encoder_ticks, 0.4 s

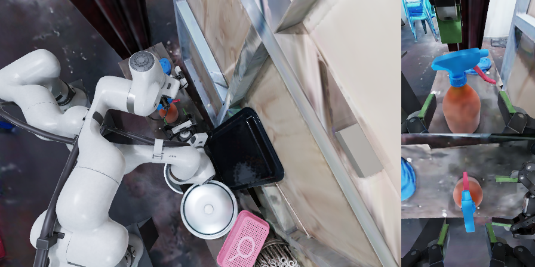R joints 52 27 -1 -86 0 113 48, 439 131 254, 0 0 -100, 8 -100 0, 50. L joints 100 -80 -121 -53 -2 61 -119, 456 78 170, -7 96 -26, 100 7 -1, 86. Camera 463 -206 1188, 7 15 -99, 91 -41 0
2636,2356,2034,1065,2053,3339,2591,50,3184,1138,666,1441,2030,2741,698,86

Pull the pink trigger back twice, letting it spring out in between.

2636,2351,2035,1081,2055,3315,2590,50,3204,1131,659,1473,2034,2718,695,86
